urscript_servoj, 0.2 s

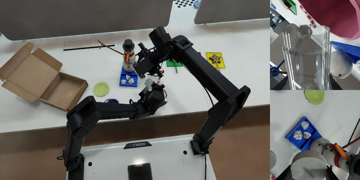R joints 29 96 101 -61 -17 -95, 352 -61 245, 31 51 -80, 68 47 56, 43. L joints -67 117 71 16 -49 112, 325 -110 106, 90 -21 -37, -10 74 -66, 44. Camera -101 5 824, 49 -3 -87, -11 -99 -2
servoj([0.5098, 1.6729, 1.7653, -1.0640, -0.2897, -1.6665]) # right
rq_move(129) # right
servoj([-1.1638, 2.0333, 1.2312, 0.2761, -0.8626, 1.9464]) # left
rq_move(128) # left

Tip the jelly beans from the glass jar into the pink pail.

rq_move(255) # right
servoj([-1.1209, 1.9791, 1.1842, 0.2598, -0.7401, 1.8099]) # left
rq_move(255) # left
